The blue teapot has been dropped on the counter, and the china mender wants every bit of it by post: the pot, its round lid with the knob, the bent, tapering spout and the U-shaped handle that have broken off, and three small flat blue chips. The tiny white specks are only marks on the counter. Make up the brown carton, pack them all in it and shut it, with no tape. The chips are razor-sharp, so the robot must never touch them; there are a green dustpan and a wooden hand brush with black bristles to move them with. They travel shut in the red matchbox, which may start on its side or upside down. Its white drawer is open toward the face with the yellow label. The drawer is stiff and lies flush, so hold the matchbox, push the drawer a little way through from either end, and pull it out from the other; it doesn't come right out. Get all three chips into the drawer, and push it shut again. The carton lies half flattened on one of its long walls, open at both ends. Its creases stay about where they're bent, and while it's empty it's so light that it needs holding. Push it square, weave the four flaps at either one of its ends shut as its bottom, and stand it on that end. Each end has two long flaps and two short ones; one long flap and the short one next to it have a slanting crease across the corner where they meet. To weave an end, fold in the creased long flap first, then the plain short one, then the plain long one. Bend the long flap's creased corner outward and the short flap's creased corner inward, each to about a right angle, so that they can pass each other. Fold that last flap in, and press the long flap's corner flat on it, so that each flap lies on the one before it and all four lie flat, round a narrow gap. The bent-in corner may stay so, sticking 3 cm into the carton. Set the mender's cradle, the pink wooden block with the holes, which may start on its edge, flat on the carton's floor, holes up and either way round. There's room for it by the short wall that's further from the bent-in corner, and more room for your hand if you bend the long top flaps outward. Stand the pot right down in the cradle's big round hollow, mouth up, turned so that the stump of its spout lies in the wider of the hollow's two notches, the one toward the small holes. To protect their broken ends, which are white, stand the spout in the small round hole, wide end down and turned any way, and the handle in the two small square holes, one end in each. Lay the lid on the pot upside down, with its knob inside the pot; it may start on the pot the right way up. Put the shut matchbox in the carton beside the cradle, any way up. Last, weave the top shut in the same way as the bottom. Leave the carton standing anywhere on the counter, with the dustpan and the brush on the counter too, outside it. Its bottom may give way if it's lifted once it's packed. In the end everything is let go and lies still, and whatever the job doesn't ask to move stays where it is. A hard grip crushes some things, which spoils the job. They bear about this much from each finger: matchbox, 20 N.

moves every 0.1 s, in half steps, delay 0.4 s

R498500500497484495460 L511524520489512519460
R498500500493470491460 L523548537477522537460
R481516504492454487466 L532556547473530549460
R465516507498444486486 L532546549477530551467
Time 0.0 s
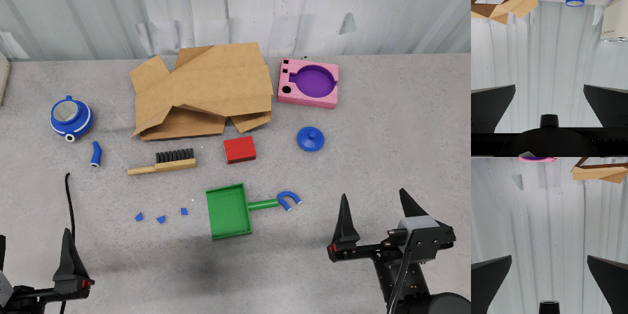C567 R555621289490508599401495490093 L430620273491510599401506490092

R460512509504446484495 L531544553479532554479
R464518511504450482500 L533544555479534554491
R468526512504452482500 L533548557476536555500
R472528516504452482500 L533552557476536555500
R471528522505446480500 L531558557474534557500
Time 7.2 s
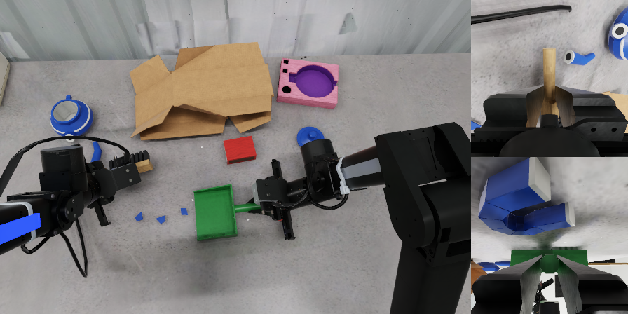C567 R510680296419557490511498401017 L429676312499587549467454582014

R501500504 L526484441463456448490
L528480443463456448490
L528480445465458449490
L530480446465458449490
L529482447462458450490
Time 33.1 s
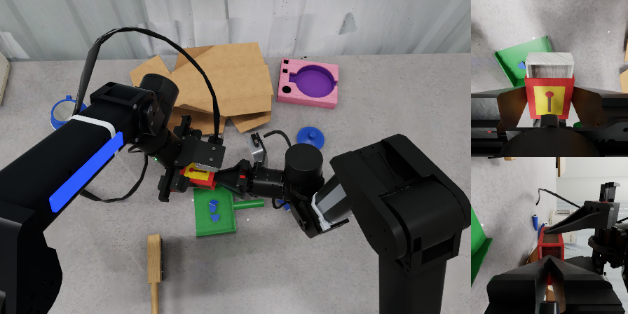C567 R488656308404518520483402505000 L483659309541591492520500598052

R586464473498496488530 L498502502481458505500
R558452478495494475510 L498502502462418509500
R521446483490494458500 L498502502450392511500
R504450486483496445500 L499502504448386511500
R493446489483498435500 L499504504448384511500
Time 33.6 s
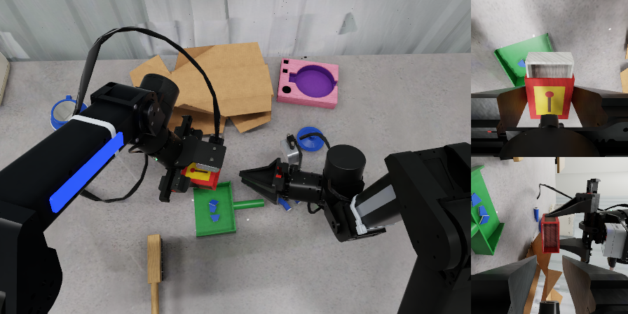C567 R509651305405520523481402506039 L484659309542590491514503599052

R493444489481498433500 L499502504448384511500
R500470488486500456500 L497502504448384511500
R506496487489500480500 L497502504448384511500
R508510489493502493500 L497504506448384513500
L497504506448384513500
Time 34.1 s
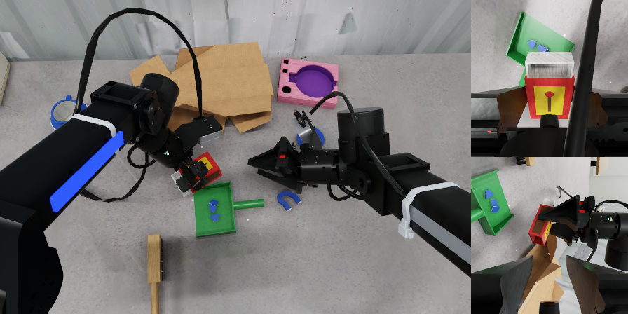C567 R509634305420557518444418510041 L484658308541591491435536567052

L497504508448384513500
L495504507450384513500
L495504507450384513500
L493506507449384515500
R473524506 L493504507449384515500
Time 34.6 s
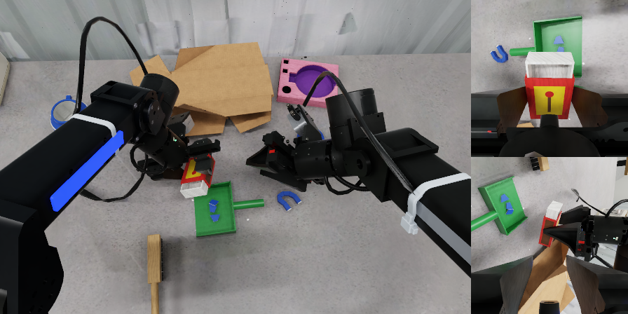C567 R510634304425565515437424514041 L485658308542590490411538476052

R446548513 L493504507449382515500
R429564517 L491504507468424512500
R429562521 L491504507487464506500
R455536518 L491504507497490504500
R484512512 L491504507501496504500
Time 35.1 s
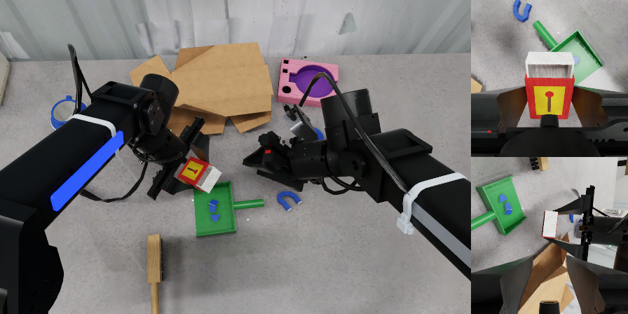C567 R507636304426565515436424514041 L485658308542590489457510410052

R501498508 L491504505
R501500504 L491504505501500506500
R501500504 L493504505
R501500504 L495502503
L496504499
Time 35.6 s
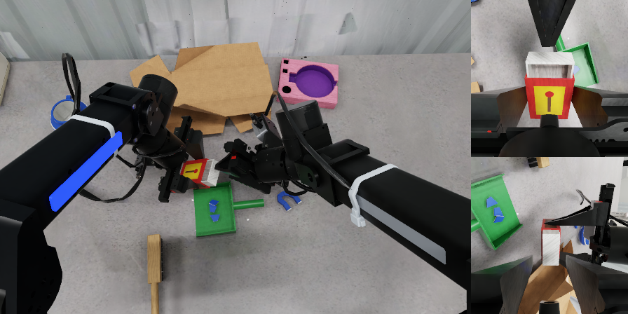C567 R496646306426565515436424514041 L485658309543590490479499402052

L498504500
hold
hold
hold
hold
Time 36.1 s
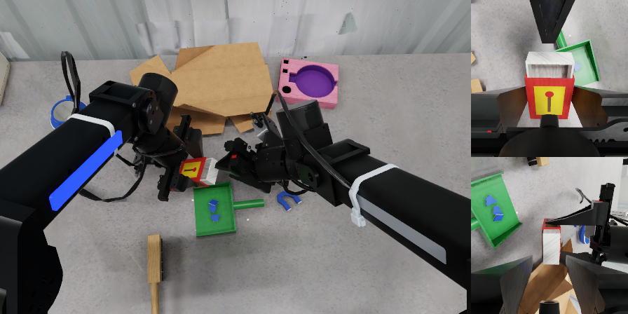C567 R496646306426565516436424514041 L484658309541591491479499402052

hold
R484512502498502500500
R467524504498504502500
R461526505
R467522508
R481510505
R491500505
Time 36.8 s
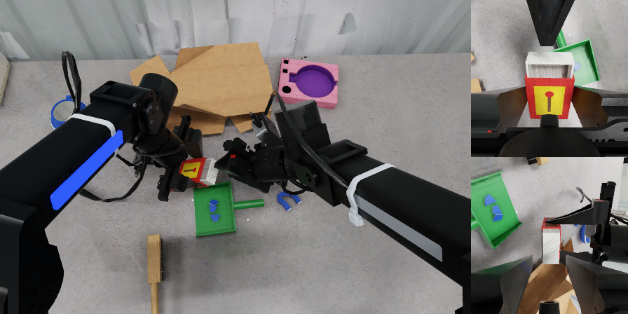C567 R494648307426565516437424515041 L484659309540591490479499402052

R495494505502500500494
R495494503502500500494
R496496501502500500488
R496496501500500500488
R498496502500500500488
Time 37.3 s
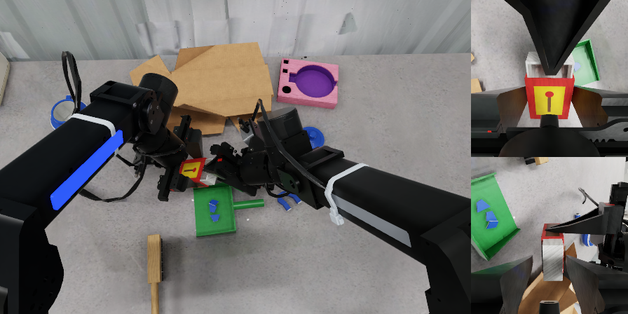C567 R490651307426565516437424517040 L484659309540591490479499402052

R500498500500500500488
R500500498500500500488
R500500498500500500494
R500500498500500500494
R508494497500500500494
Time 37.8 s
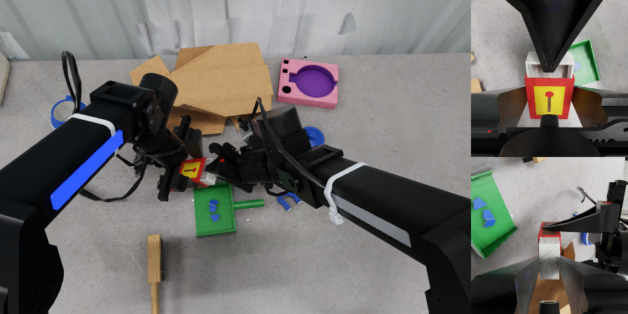C567 R490651308426565517437424516023 L484659309540591490479499402052

R517486494500500500504
R521482495
R521480495
R521480493
R523480493
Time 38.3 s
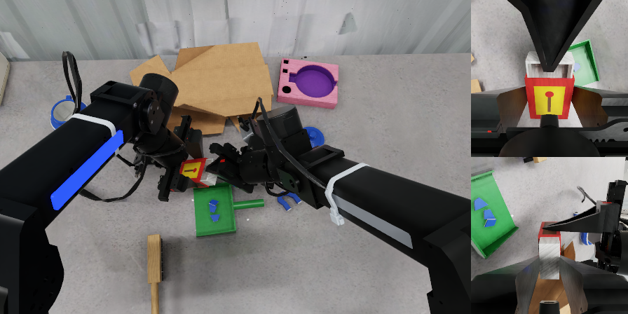C567 R491650307426565517437424516023 L484658309541591490479499402052

R515488496
R505494497
R500498498500498502521
R500498498500498502521
R500498498500498502514
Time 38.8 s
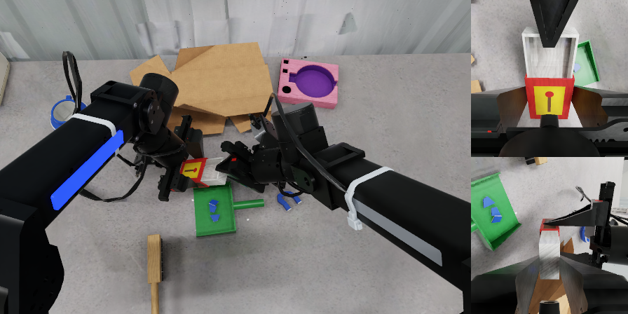C567 R496646306426565517437424516023 L484658309541591490479499402052

L505498497
L505498497
L504498499
L504496499
R527478494 L504498499
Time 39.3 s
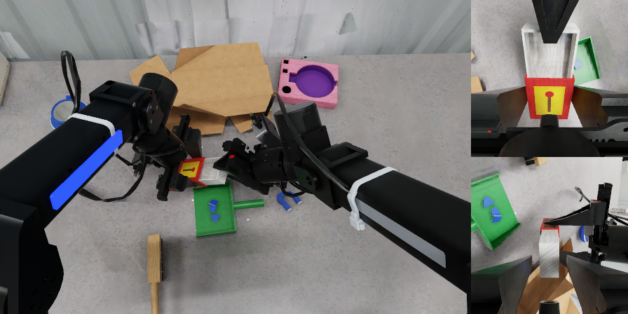C567 R496645306426565517437424516042 L483659310539591491479499402052

R552456487
R542466490
R515490492
R499504494
hold
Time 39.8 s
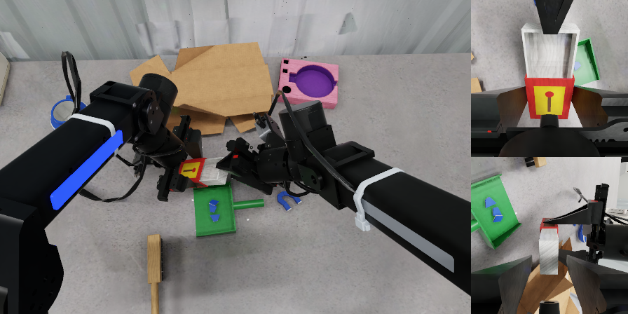C567 R499643306425564517438424516042 L484659309540591490479499402052

hold
hold
R508516497518482498500 L463516479502492512500
R519530495536464499500 L423534457505484525500
R529540496549454499500 L396544451507480537500
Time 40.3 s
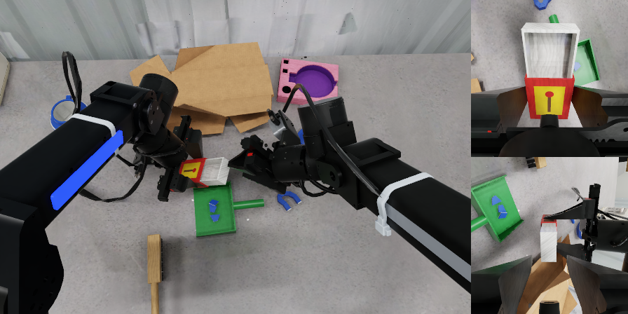C567 R502640305426565517437424516042 L484659309540591490479499402052

R527540498554452501500 L393544457509478540500
R525538495556450502500 L401546458509480540500
R525536495556448502500 L405548459509480538500
R525536495556448502500 L433560477509486525500
R525538493554448501500 L459568492506492513500
R525536491554448501500 L483544506505498505500
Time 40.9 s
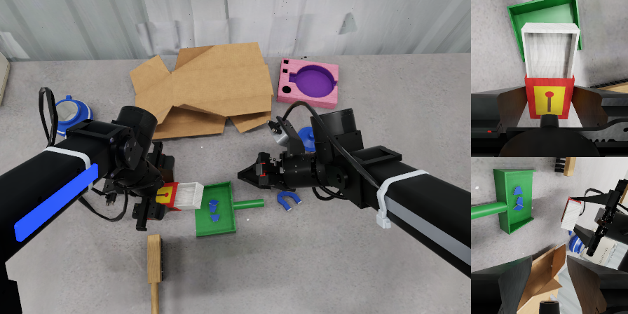C567 R507648303422561513438425477042 L467667297522598496491498400052

R527534492554448501500 L489518505
R525534491554448501500 L493500507
R523534491554450501500 L492500503
R519530491552450503500 L492500501
R517528490552448503500 L492500501
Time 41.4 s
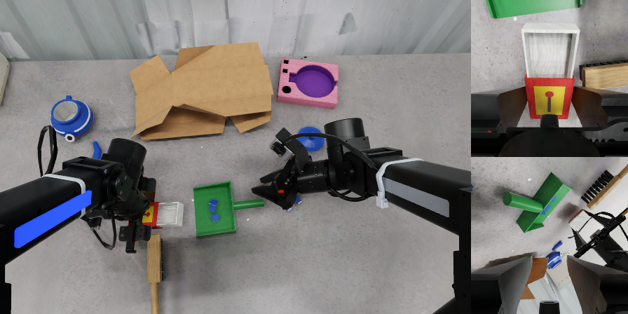C567 R515658302418557504460448425042 L456679292510600500499500400052

R515526490552448503500 L494500501
R514524488550450503500
R496540485532468502500
R480558485514484502500
R482544487
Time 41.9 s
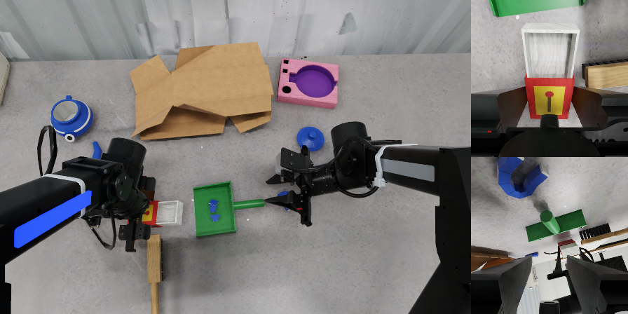C567 R519666301418557496491481402042 L456679293509600501499501400052

R491518493
hold
R499500494
R499500492494502499500
R499500492494502499500
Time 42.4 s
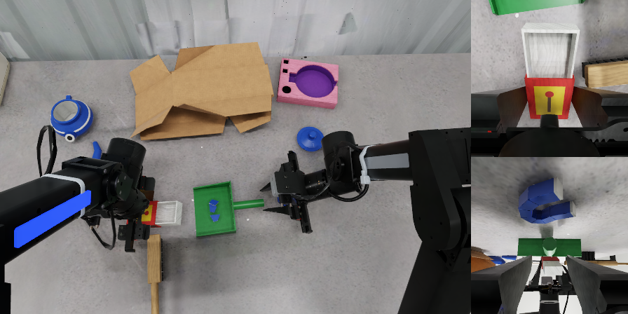C567 R518675300418557492511502401042 L455679293508600501499501400052

R501500494
hold
hold
hold
hold
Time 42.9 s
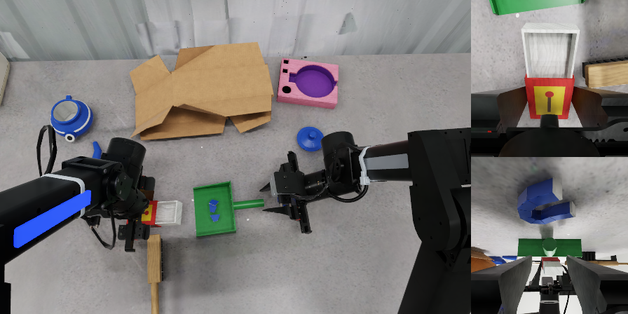C567 R517675299418557492510501401042 L455679293508600501499501400052

hold
R474518496
R450536495
R450536497
R466526501
R485512506
R492506503
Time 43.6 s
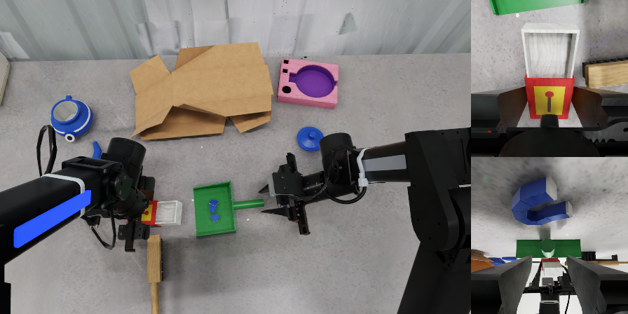C567 R515677298418557491510499401042 L455679293508600501499501400052

R498502502500500500460
R498502502500498500460
R498502502500498500471
R498502502500500500483
R498502500500500500483
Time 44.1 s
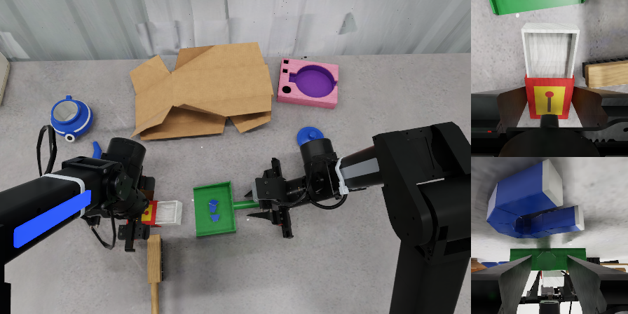C567 R509680298418557492510499400029 L455679293508600501499501400052

R500502500500500500483
R500502498
hold
hold
hold
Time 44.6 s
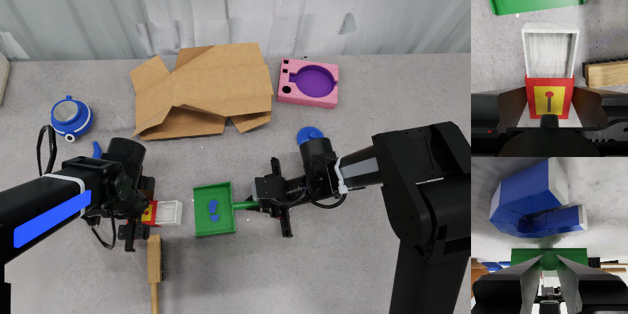C567 R509680298418557491510499401017 L455679293508600501499501400052

R498480500503500506490
R496460499507502511490
R486432500518508513490
R475414505531512512490
R467406508539514509490
R468410512540514505490
R470414512540516505490
R472416510538516505490
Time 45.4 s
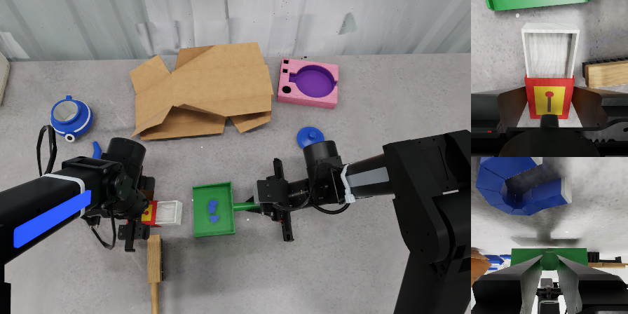C567 R508672296416555499506508401017 L455679293508600501499501400052

R481442505540512505490
R487466504542506504490
R494486501542504502490
R496486501546502504490
R495482507534502505490
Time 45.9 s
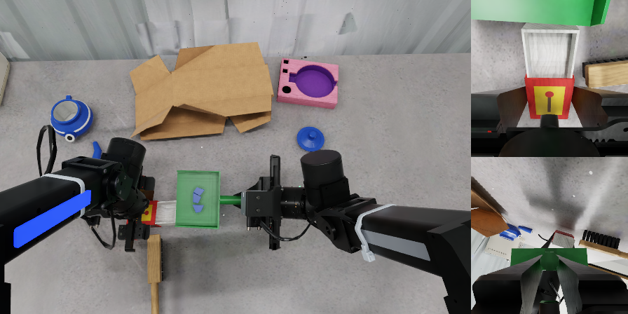C567 R502657295417551521497534406017 L455679293508600501499501400052

R494478511522500505490
R494478513512500504490
R497484508508500503490
R497486508506500503490
R497484506506498503490
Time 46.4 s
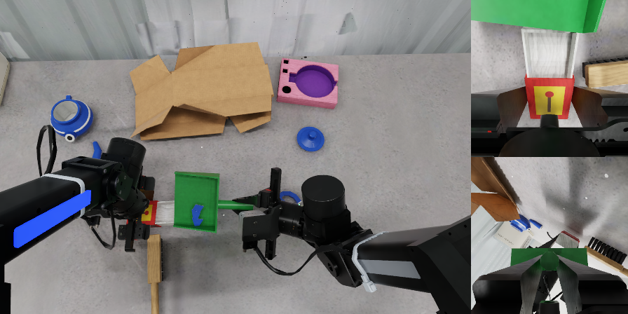C567 R502657293418545535495555416017 L455679293508600501499501400052

R497488506506498503490
R497492504
R498494502
R498496502
hold
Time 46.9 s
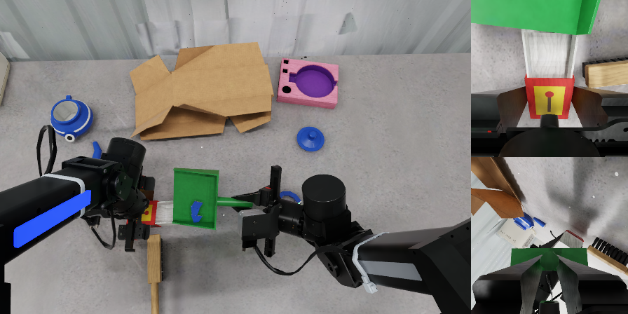C567 R501656294418544536494557418017 L455679293508600501499501400052

hold
hold
hold
R501492494514502500490
R499484490527504498490
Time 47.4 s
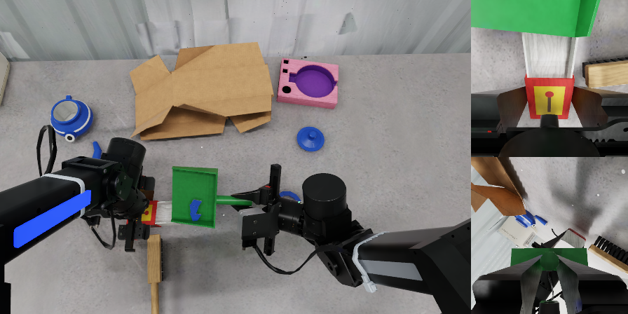C567 R501655295417542536494558419017 L455679293508600501499501400052

R500478486535506497490
R501474490539506495490
R501474492539506495490
R501474492541506496490
R503484496527506498490
R504492503512506500490
R503498505
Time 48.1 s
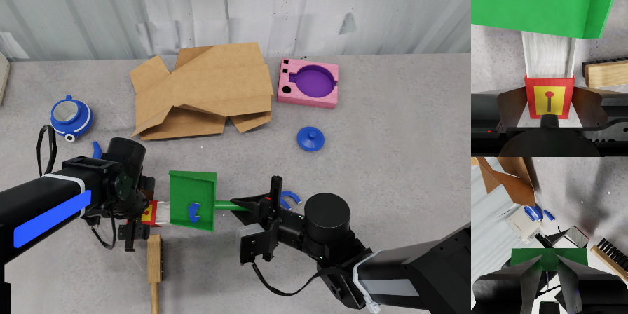C567 R500650291418534546495576435017 L455679293508600501499501400052

R504502501
R503510506486502498490
R504518513472502498490
R504526515462500499490
R503530510460498501490
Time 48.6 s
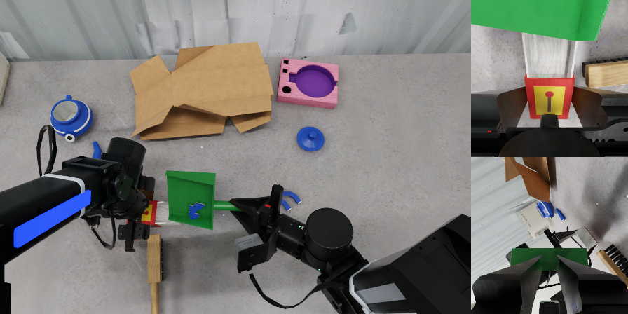C567 R500648291419528551494583445017 L455679293508600501499501400052

R501530508458498500490
R501526510459498503490
R499518504472498500490
R501512496486498500490
R499506494494498501490
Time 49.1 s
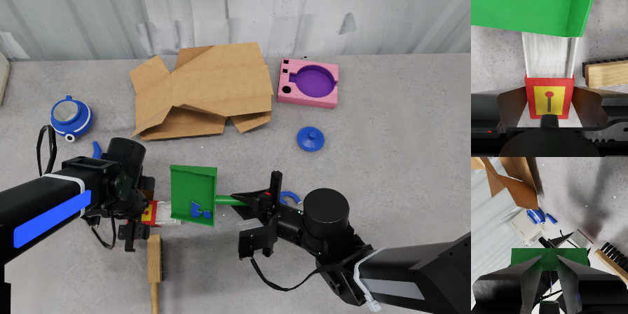C567 R501652295419539543494568427017 L455679293508600501499501400052

hold
hold
hold
hold
R494496501494500485490
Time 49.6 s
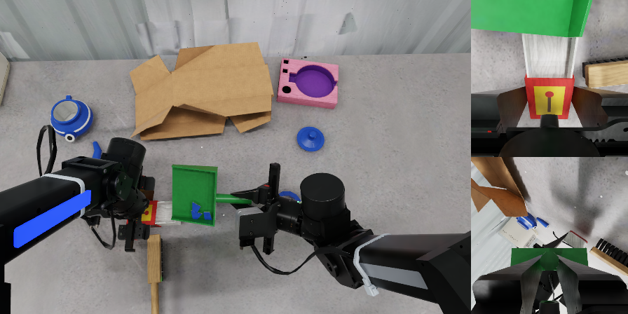C567 R501654295419544538495560420017 L455679293508600501499501400052

R487490504490500470490
R487488504486502466490
R496496499485504466490
R496498497484504468490
R494492501484502468490
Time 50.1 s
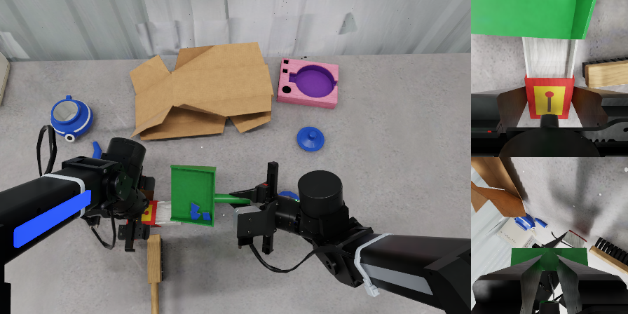C567 R499653296420547537497558419017 L455679293508600501499501400052

R492490501484504468490
R492490499486504468490
R494496497489504474490
R498500498493504479490
R498498498496502483490
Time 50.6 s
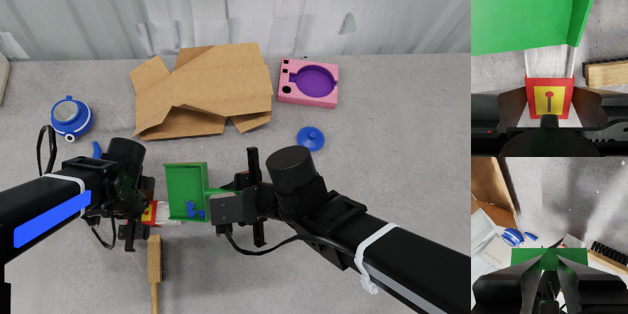C567 R496648297435570531510548413017 L455679293508600501499501400052

R496494499498502486490
R494494501498500486490
R494494501498500484490
R496494499500500484490
R496494499500502486490
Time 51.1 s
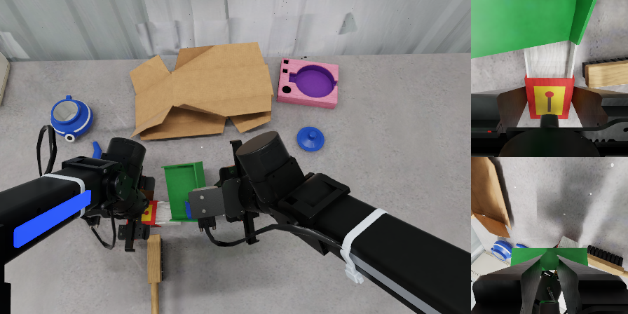C567 R494647297446579528515542411017 L455679293508600501499501400052

R496494499500502486490
R494494501500502486490
R494494499500500486490
R496494499500500486490
R500496500500500488490
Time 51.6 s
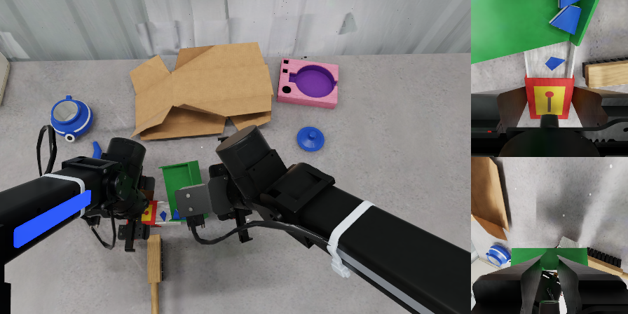C567 R491645297454584528519540410017 L455679293508600501499501400052

R502500500501502492490
hold
hold
hold
hold
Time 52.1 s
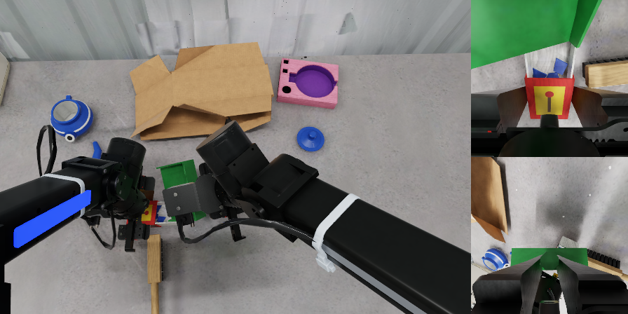C567 R490643297460588528522538410017 L455679293508600501499501400052

hold
hold
hold
hold
R520486499498500512490
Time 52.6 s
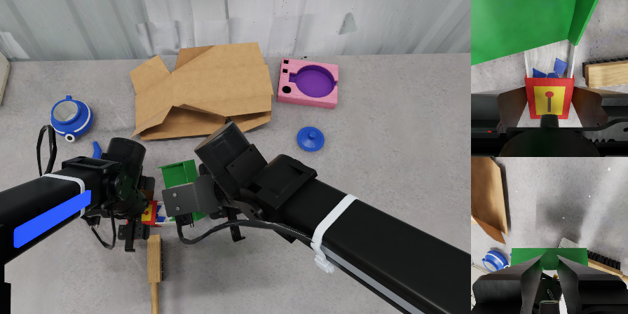C567 R490643297461588528521539410017 L455679293508600501499501400052

R538472499501500524490
R567488497499518534490
R577510496499534536490
R598534495495546536490
R607538498497552536490
R613538499499552536490
R611536501499552536490
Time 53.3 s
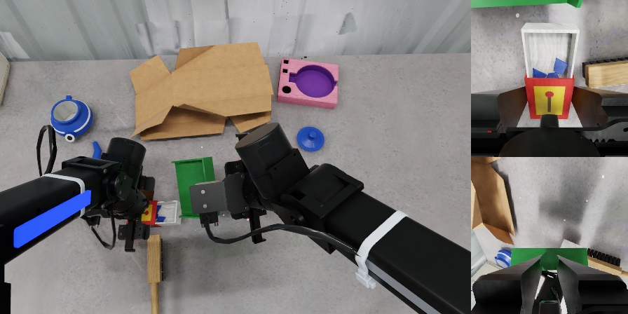C567 R501642297453583532509540409017 L455679293508600501499501400052

R611534501499552536490 L504474501
R611534499501550536490 L510446503
R613536499501550534490 L543436522499506496500
R615536500504548533490 L574442536497514494500
R615534502504548533490 L599452542495518489500
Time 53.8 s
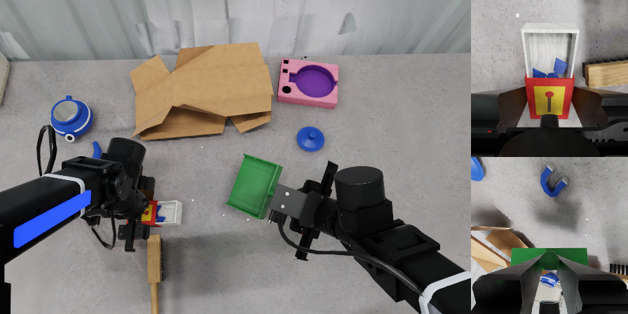C567 R532655295454573550456530416017 L455678293508600500499501400052

R615534500504548531490 L609456543495518489500
R607534500504550531490 L611456545495518489500
R601536500504552531490 L611456545493518489500
R568542501505530521490 L567474523493510493500
R542548504509510509490 L524494499492504497500
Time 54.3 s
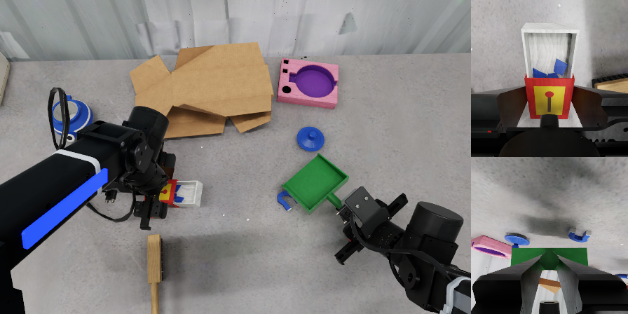C567 R562667294464566566418511444017 L472664304513599501488503401052

R513534506510496501490 L499504490494500501500
R501520504510494499490 L499504496
R496508499
R497504495
R495500493498500500525
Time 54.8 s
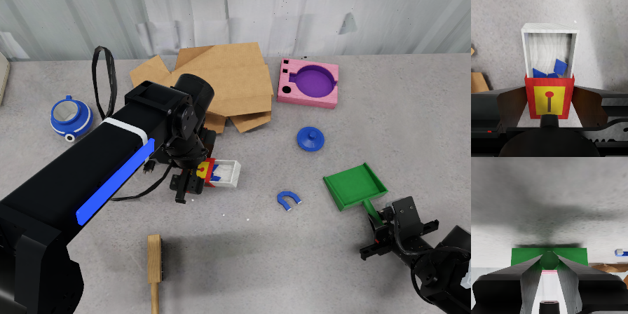C567 R578679293472561574406499466017 L486658309516599497480501402052

R495500493498500500526
R495500493500500500521
R493500493
R496498497
hold
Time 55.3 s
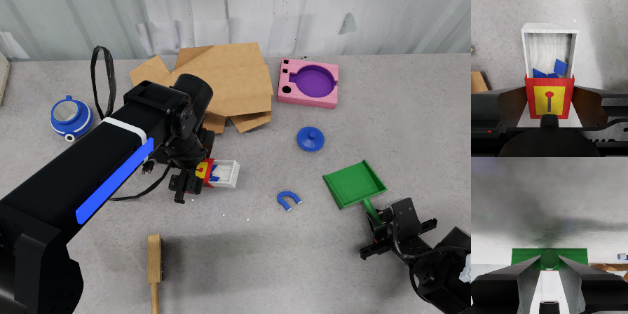C567 R579680294472560575406500465038 L486658309516599497480501402052

hold
hold
hold
hold
hold
hold
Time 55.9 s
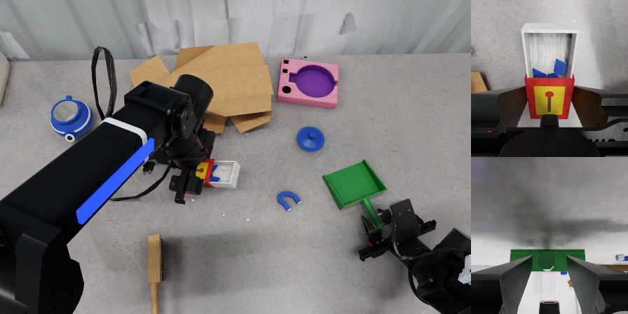C567 R578681293472560575406500465041 L486658309517599497480500402052

hold
R504472486
R508444473
R479438477488498513500
R444450484476498525500
R407456499460498543479
R392458509446500553479
R381454516440502558488
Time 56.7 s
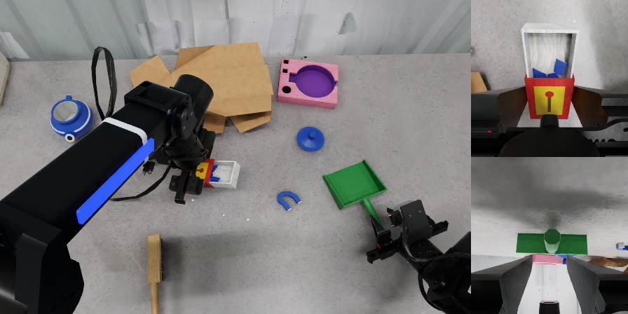C567 R579671291472559576406501465041 L486658309517599497480500402052

R377454515437504560500
R377452517438504558500
R376446521440504558500
R374442523440502558500
R375440525442502559500
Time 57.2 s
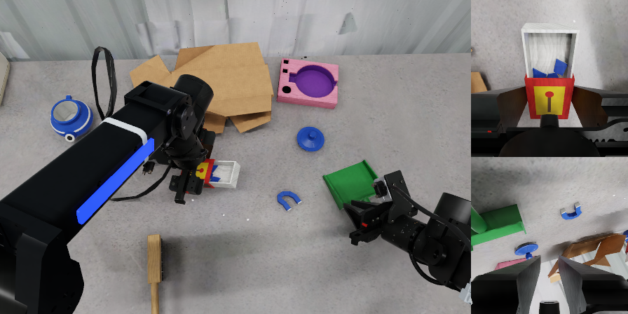C567 R556660294447565555415460466021 L486658309517599497480500402052

R386450525446502553500
R396458524451502550500
R401486527470502530500
R403506529488502513500
R440510526
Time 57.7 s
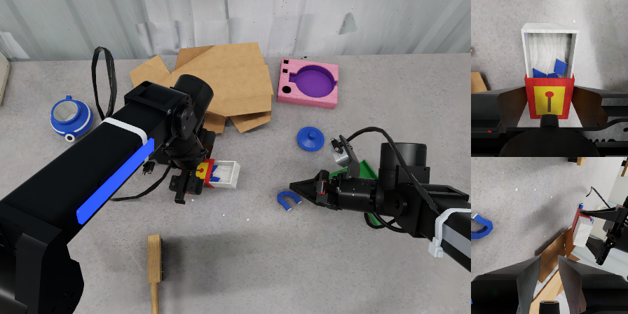C567 R524647300417551524447415498021 L486658309517599497480500402052

R479504521502506498500
R500500516501506496500
R501502510
R501502508
R501500508
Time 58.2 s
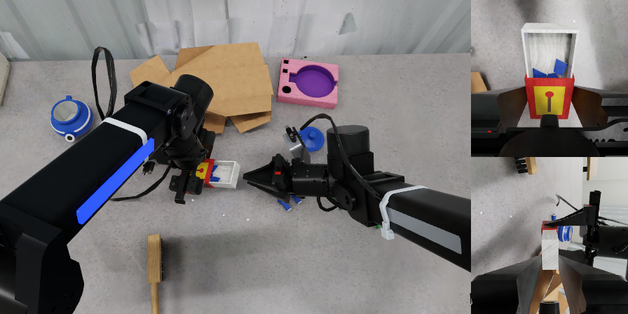C567 R507646303411541517460409510021 L486658309517599497480500402052

R499500506
R499500504
hold
hold
hold
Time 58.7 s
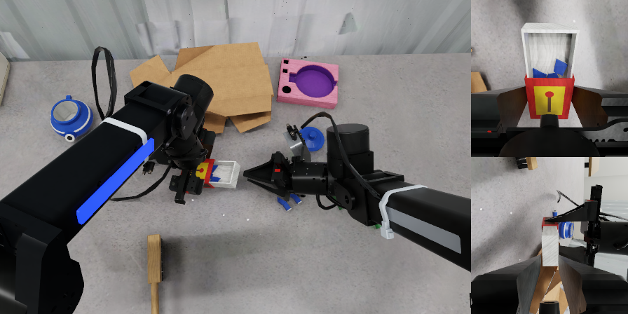C567 R507646304411542518459409511021 L486658309517599497480500402052

hold
R483508504
R467514506502500500500
R458518508
R462516513
R464516513
R464516513
